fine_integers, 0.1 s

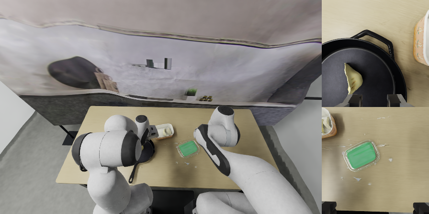R 333 -220 308, 0 0 -100, 0 -100 0, 78. L 423 187 101, -1 0 -100, 28 -96 0, 27. Camera -63 55 1083, 64 2 -77, 2 -100 -1
33340,-21996,30809,-31388,-24,-43,7800,42277,18706,10118,31091,4371,-146,2685

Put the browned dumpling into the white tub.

33342,-21995,30810,-31388,-25,-43,7800,39927,21339,9332,31059,4490,-22,2819
